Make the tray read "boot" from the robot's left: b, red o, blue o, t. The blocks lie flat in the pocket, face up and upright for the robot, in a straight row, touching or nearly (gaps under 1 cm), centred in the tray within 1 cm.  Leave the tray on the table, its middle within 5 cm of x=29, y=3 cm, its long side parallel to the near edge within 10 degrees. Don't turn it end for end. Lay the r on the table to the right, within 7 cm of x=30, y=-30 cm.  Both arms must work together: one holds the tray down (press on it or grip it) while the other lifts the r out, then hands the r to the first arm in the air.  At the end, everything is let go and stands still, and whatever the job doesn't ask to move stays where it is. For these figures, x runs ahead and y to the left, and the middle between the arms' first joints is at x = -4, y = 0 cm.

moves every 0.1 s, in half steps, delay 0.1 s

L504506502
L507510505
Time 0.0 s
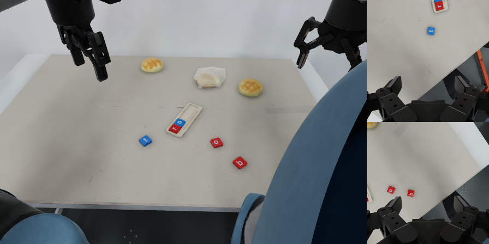C544 R576571362501600502574500433085 L452572365502600500573499431085

L526538515500496500500
L541562526500492500500
L566596539498488502500
L575610547498488502500
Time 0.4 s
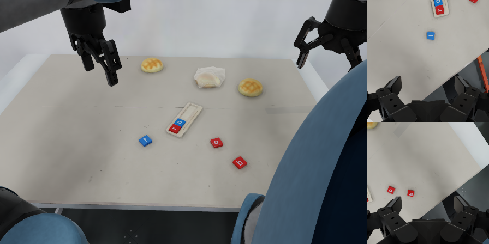C544 R576571362501600502574500433085 L457579369502600501575499433085

L583624550498486502500
L581626550498486502500
L583626550498486502500
L581626550498488502500
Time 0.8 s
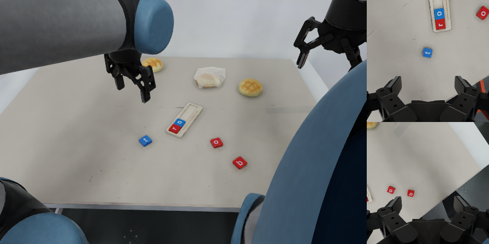C544 R576571362501600502574500433085 L472599378501600500580499440085

L581626548500486502500
L581626550498486502500
L579620546498486502500
L575614545498488502500
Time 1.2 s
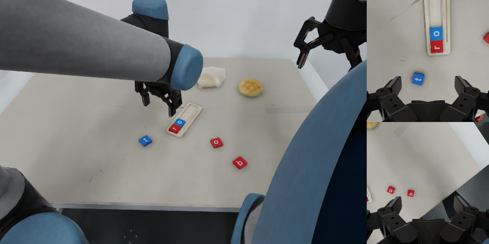C544 R576571362501600502574500433085 L487621388501600501585500447085

L556586533500490502500
L541564524500494502500
L517530510
L508516503
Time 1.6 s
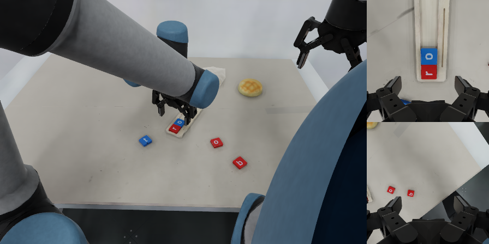C544 R576571362501600502574500433085 L497635394500600501588500452085

hold
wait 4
L500508496498500500491
L501512494498500500491
L503530494498500500492
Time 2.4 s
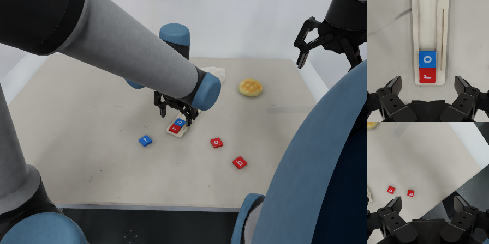C544 R576571362501600502574500433085 L497637394500600500588500452080

L503544494
L502546496
L500536496
L498518498
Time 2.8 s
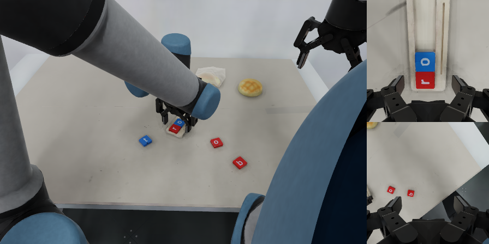C544 R576571362501600502574500433085 L498643393500600500588500452076

L498510496
hold
hold
L500500498500500500475
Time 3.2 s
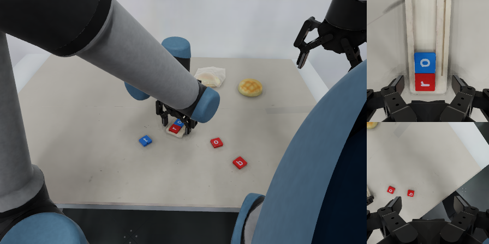C544 R576571362501600502574500433085 L498645393500600500588500452076

L500498498500500500475
L500496500500500500476
L500494500500500500491
L500490500500500500493
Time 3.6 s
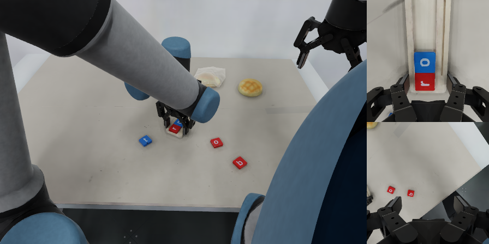C544 R576571362501600502574500433085 L498645393500600500588500452057

R498502500 L500486500500500500493
R486518499500506502500 L500478496502506498493
R474534499498512502500 L499474490502512498490
R445566498496526504500 L493478467502536498490
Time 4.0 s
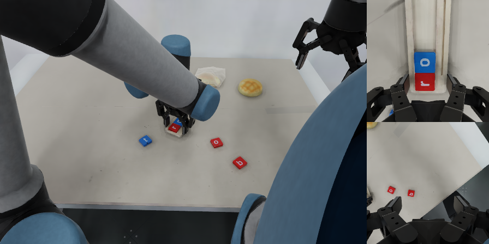C544 R575572362501600502573501432085 L498642392500600500587500450057

R425588498497534506500 L486486445500556500490
R407612495497542508500 L477494416500582500490
R403618496497544508500 L474494404500592500490
R401622496495546509500 L471496396500600500490
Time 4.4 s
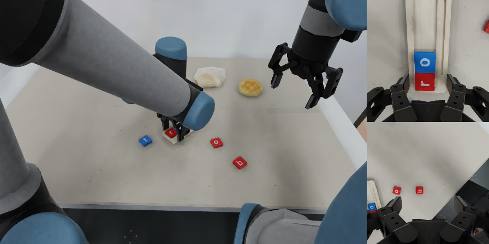C544 R562588361497600500557502418085 L495641382500600499563500422057

R399622496495546511500 L474496400500600500490
R399622496495546511500 L477498416502584498490
R399622494497546510500 L483500431502568498490
R401622494497546508500 L490504461502538498490
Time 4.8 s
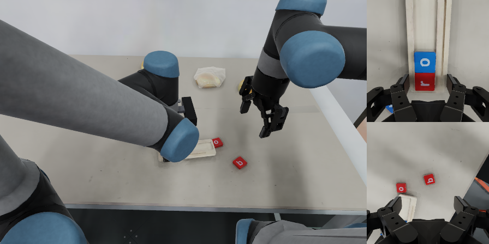C544 R544610361491600499531502405085 L490641365500600500511500401057

R401620494495546509500 L496510480500522500490
R413606495495540509500 L500514496
R425590496497534508500 L500518498
R453558497498520504500 L500514498
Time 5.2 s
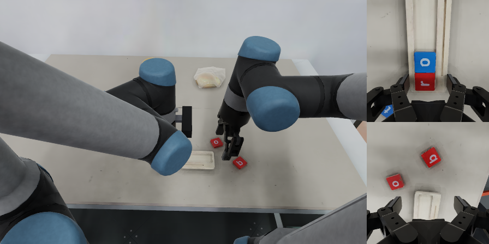C544 R528630360486599500504501400085 L489642361500600500497500400057

R472534497498512502500 L500510500
R492510499 L500502500500500500514
R496504498 L500502500500500500512
L500500500500500500512
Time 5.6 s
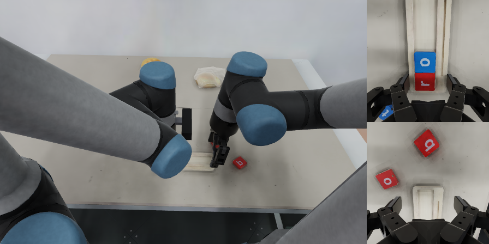C544 R523636360485599501497500400085 L489644361500600500497500400062

hold
hold
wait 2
R498506500500500500491 L500490500
R496512500500500500491 L500482500
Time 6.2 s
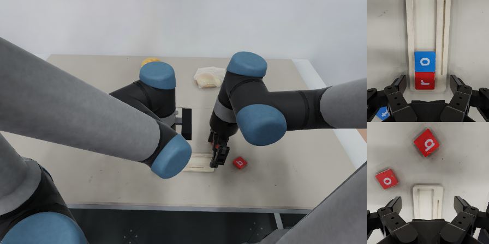C544 R523636360485599500497500400085 L489644361500600500497500400069

R494530499500500500491 L500466502
R494546499 L499460506
R496546498 L499468508500498500480
R498536500 L497486510500498500480
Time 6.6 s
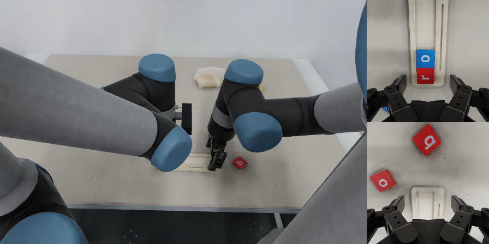C544 R522642360484599501497500400076 L488639361500600500497500400069

R500518498 L499498506500500500481
R500510498 L500498504
hold
hold
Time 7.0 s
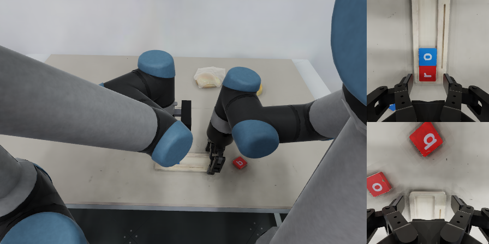C544 R522645360485599501497500400076 L488638362500600499497499400049

R500500500500502500475
R500498500500502500475
R500498500500500500475
R500498500500500498490
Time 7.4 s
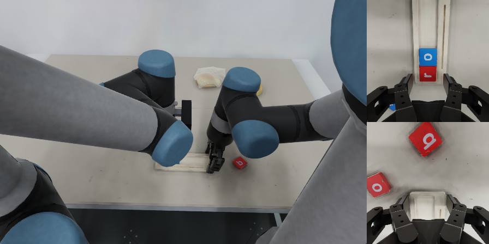C544 R522645360485599501496500400059 L488638362500600499497499400049

R500498500500500498493
R500498502500500496493
R500498502500500496493
hold
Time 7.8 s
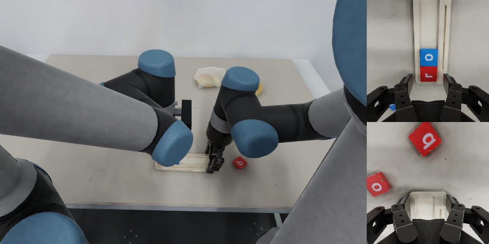C544 R522645359486599500496500400058 L488638362500600500497500400049

hold
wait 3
L500502500
L500506500
R502500498500500498490 L500514500
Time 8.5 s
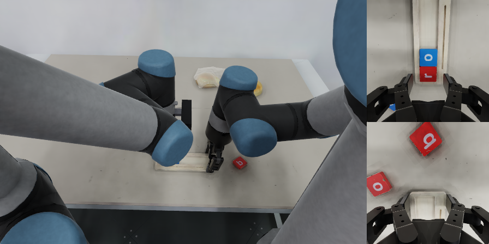C544 R522645360487599500496500400058 L488638362500600500497500400049

R502502498500500496490 L500524498
L500524498
L500522498
L498512498
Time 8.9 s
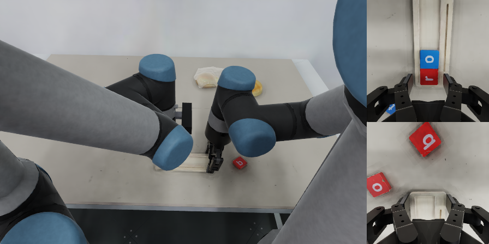C544 R522645359488599500496500400058 L489640362500600500497500400049

L498508496
L498504496
L498504496
L496504496
L496504496
L498502498500502500460
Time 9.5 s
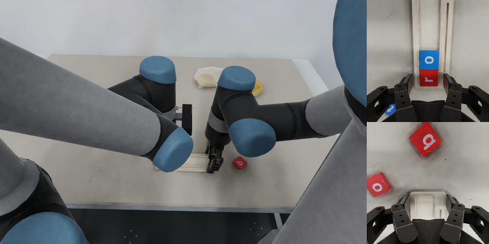C544 R522645359489599500496500400058 L489641362500600500497500400049

L500500500500502500460
L500498500500500500460
L500498500500500500467
L500494500500500500471
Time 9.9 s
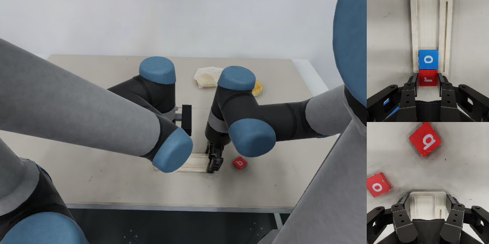C544 R522645359489599500496500400058 L489642362500600500497500400029

L500492502500500500471
L500484502500500500471
L502480502
L502462502
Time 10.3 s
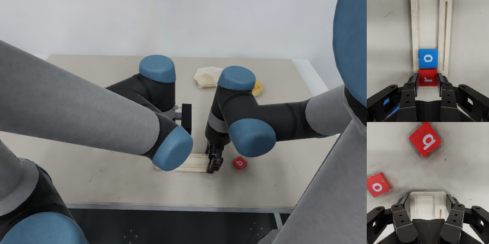C544 R522645359489599500496500400058 L488640362499600499497499400029

L502448502
L504444502502496498490
L504454502500492498490
R500500500500500498514 L512472501495468492490
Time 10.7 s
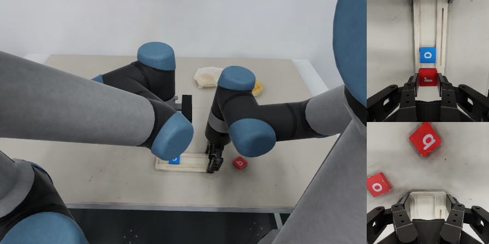C544 R522645359489599500496500400058 L488632361500600499498499400029

R500500500500500498512 L518482502489446489490
R500496500500500498512 L524490502484418484490
R500492500500500500505 L528488501482408482490
R498466500 L530490501482402482490
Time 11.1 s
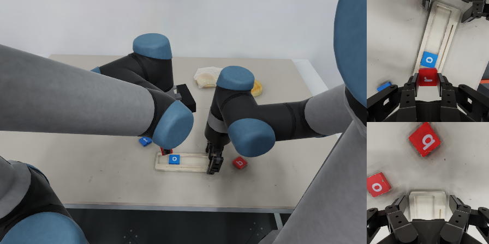C544 R522645359489599500496500400070 L491630361508599494532492406029

R498442502 L530488501480402482490
R488432505502500516480 L528490501480402482490
R481440506503500530480 L528490499480400480490
R465450508503500554481 L526492499482404482490
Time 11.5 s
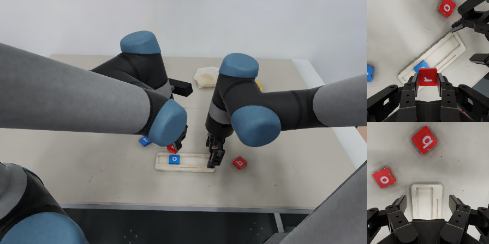C544 R521636359485599500496499400062 L497627361524597492579476443029

R456452506503500566495 L526492499482408482490
R452454507504500574500 L518494502487434487490
R452454507504500574500 L512496501491456491490
R458464506502500562500 L504496502496484496490
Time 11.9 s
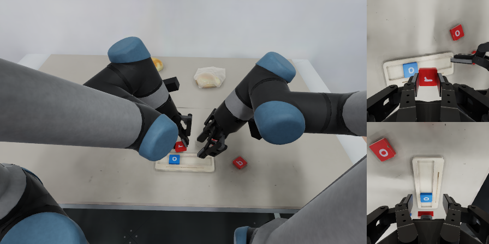C544 R513628360447585502496500400050 L501626361536593498593464491029

R462476506501500550500 L502498500498492498490
R468498503501500526500
R470514503501500512500
R474520501
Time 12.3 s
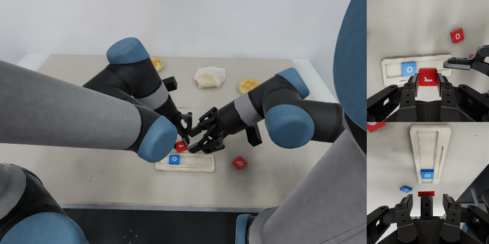C544 R507624361426567503497500400050 L501626361537593499593463497029

R478520500
R486512499
R494506501
hold
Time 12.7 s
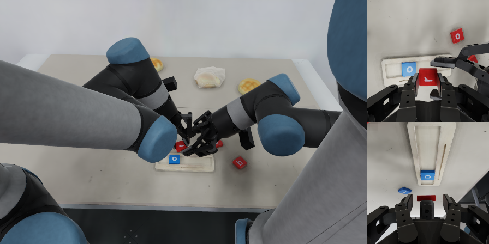C544 R503627361426567503497500400050 L501626361537593499593463497029

hold
hold
hold
R500500502500500500493
R500500504500500500493
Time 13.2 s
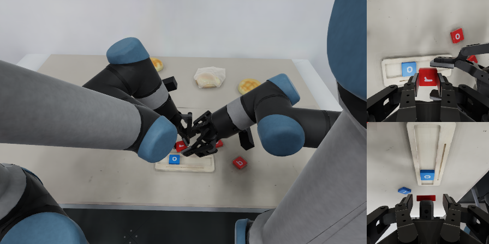C544 R503627361426567503497500400050 L501626361537593499593462497029

R500502504500500500493
R500502504
hold
hold
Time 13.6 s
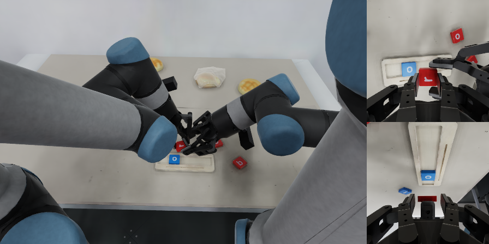C544 R503627362426567503497500400043 L501626361538593499593462497029

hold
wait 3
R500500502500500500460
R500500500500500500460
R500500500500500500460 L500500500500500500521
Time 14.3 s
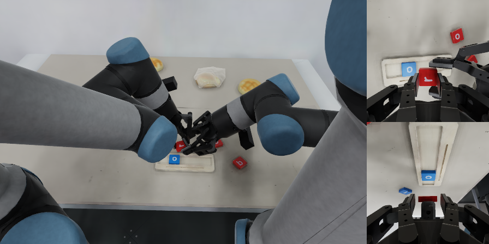C544 R503627362426567503497500400036 L501626361538593499593462497028

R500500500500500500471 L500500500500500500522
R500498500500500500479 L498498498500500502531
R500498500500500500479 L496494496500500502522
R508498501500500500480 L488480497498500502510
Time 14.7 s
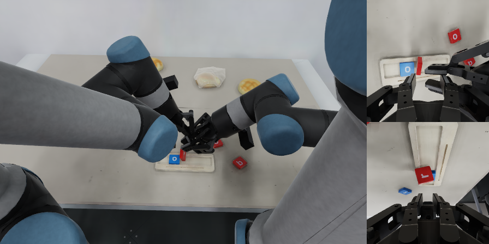C544 R503627362426567502497500400016 L502625361538593499593462497045

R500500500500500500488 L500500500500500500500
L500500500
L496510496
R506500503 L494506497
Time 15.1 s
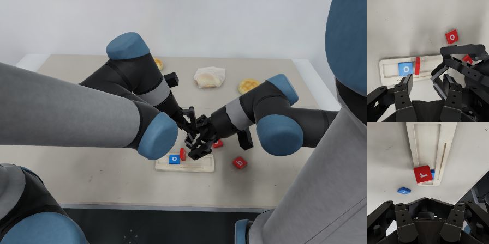C544 R503628361426567502497499400000 L502623362538592500592462496050

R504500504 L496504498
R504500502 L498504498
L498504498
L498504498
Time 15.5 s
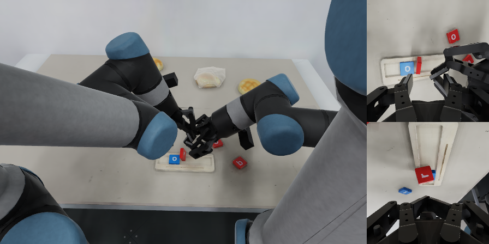C544 R503627362426567502497500400000 L502623361538593499592462496050

L498504498
L498504498
R500500500500500500540 L498504498
R500500500500500500540 L498504498
R500500500500500500540 L498504498
R500500500500500500540
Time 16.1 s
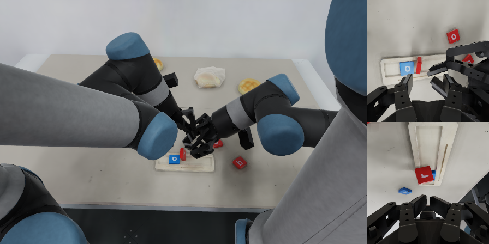C544 R503628362426567502497500400019 L502623361538593499593462496050

R500500500500500500535
R500500500500500500523
R500500500500500500511
hold
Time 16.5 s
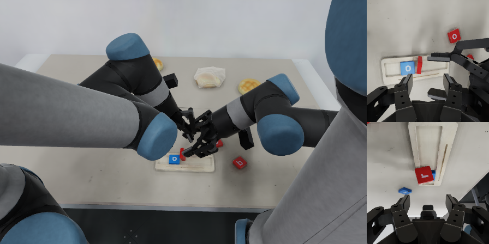C544 R503628362426567502497500400059 L502624361538593499593462497050

hold
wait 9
R504502500500500496520
R510504499499500492520
R526512497499500474520 L500500500500500500478
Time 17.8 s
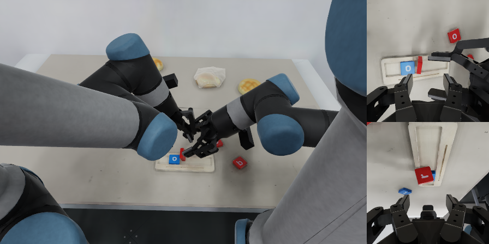C544 R504628362427568502497500400066 L502624361538593499593462497050

R542520496498500458508 L500500500502500500478
R556526494498500444500 L498508500511504505479
R562528494498500440500 L498514500519506508494
R561526492498500438500 L498526498532512517500
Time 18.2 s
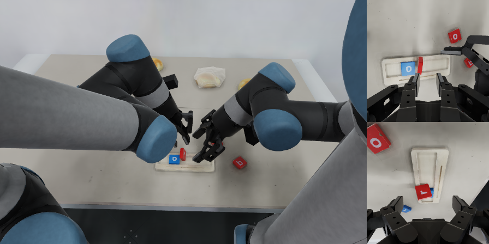C544 R512632361447585501497499400080 L501625361536593502593464494028

R560526494498500438500 L498532498540514520500
R546518495499500454500 L498530498540514520500
R532514499501500468500 L498522500532510515500
R514506499501500486500 L500510502517504506500
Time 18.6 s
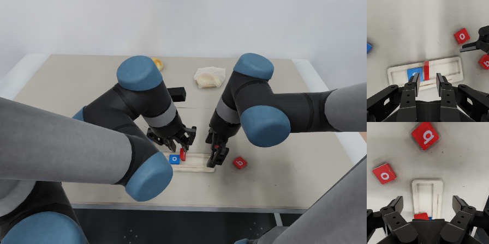C544 R522636359478598500496499400080 L501630361526595520596478481028

R504502502499500492500 L500504502508502503500
L502498502
hold
hold
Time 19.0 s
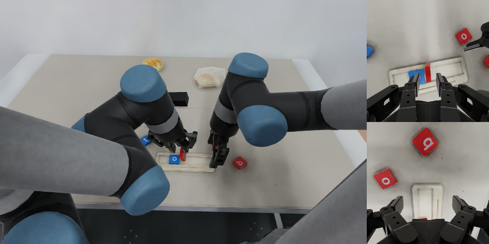C544 R523636359483599500496499400080 L501632361523594525596482478028

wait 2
R498506500
R498512500 L500502502
R498530500500500498500 L502510504500498498500
R498544498 L505518506
R498546498 L507526505498496498500
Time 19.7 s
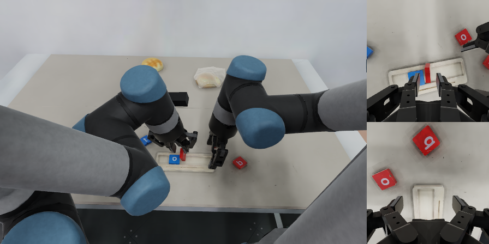C544 R522639360484599500496500400080 L501632361524594525596481478028

R500536496 L507528505498494498500
R500518498 L505526506498494500500
R500510496 L502520504
L500512502
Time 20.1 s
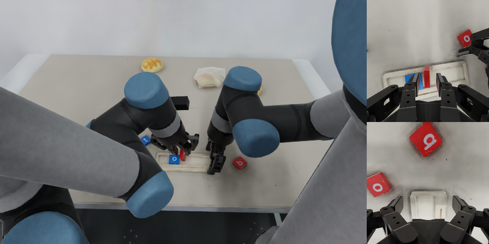C544 R522645360484599500496500400080 L502636362524594525596480481028

L502506500
R502502498500500498471
R502500498500500498471
R500500498500500498471
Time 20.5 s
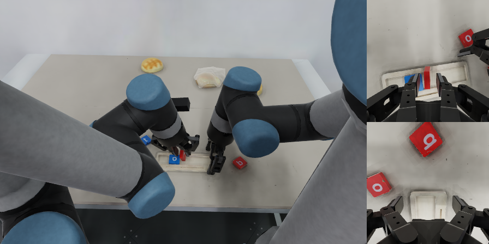C544 R522645360484599500496500400072 L503637362524594525596480482028

R500498498500500500486
R500498500500500498493
R500498500500500496493
R500498500500500496493
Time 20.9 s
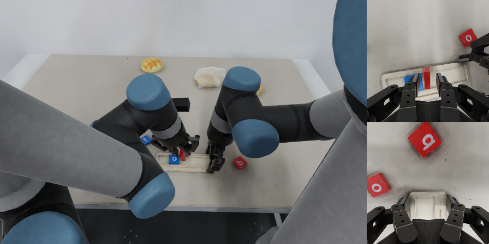C544 R522645359485599500496499400058 L503638362524594525596481482028

hold
hold
hold
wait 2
L498500500500500498472
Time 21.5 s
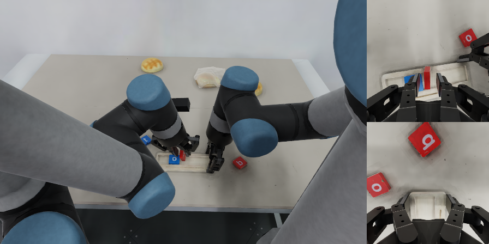C544 R522645359486599500496499400058 L503638362524594525596481482028

L498500500500500498472
R500500500502500496490 L498502500500500500473
L500502500500500500488
L500500500500500500491
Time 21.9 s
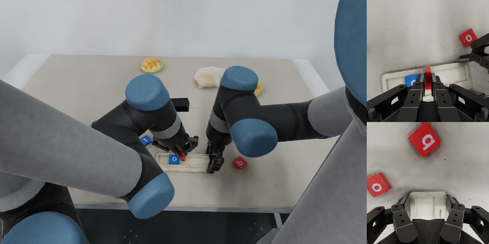C544 R522645359488599500496500400058 L502638362524594525596480482009

R500502500500500498490 L498500500500500500491
L498496500498500500491
L498494500
L500482500
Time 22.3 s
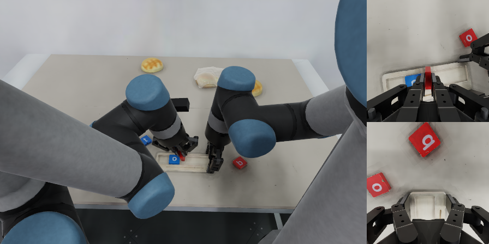C544 R522645359489599500496500400058 L502637362524594525596480482009

L500474500
L502454502
L502442502
L500448502497498492491
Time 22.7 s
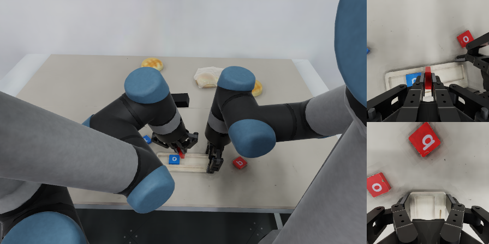C544 R522645359489599500496500400058 L502633362524594524596480482009

L498462502492498485491
R500500500500500500514 L494480501474498460491
R500500500500500500512 L492482501462500442491
R500496500500500500512 L488488503457498434491
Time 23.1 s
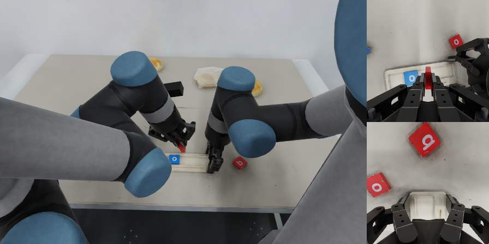C544 R522645359489599500496500400061 L502627362537592516593465485009

R500490500500500500505 L488488503462498442491
R498464500 L492492503476498464491
R498442500 L496494502488500481491
R490434503502500516480 L502496502
